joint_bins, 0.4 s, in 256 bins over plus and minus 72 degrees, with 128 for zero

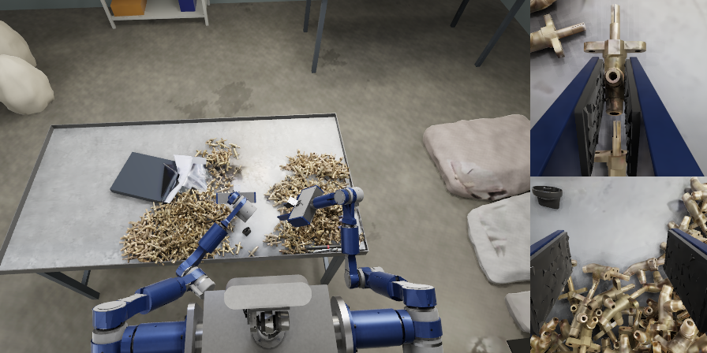R joints -67 95 89 -100 30 103 -46, 479 -95 120, 24 56 -79, 88 -48 -7, 55. L joints -119 -118 125 -63 22 81 -42, 596 93 43, 49 0 -87, -2 -100 -1, 10. Camera -92 12 1286, 54 -3 -84, -6 -100 0

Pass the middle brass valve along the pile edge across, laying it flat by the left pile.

127 125 116 119 118 125 126 165 127 127 128 132 128 126 127 0
